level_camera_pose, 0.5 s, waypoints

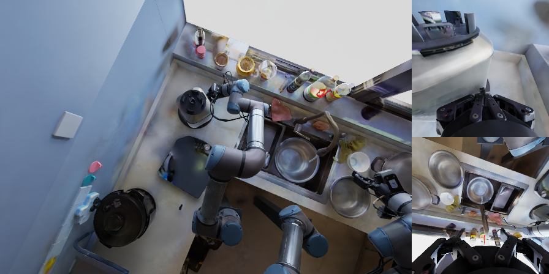R 661 844 -56, 4 88 48, -99 -2 13, 87. L -8 1265 427, -69 72 6, 8 0 100, 0. Camera 1358, -1 99 12, 100 1 0
R665711236504588548401498513087 L498816357431572506508500600000

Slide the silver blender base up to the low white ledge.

R665711236504588548401498513088 L499817357431572506509500600000
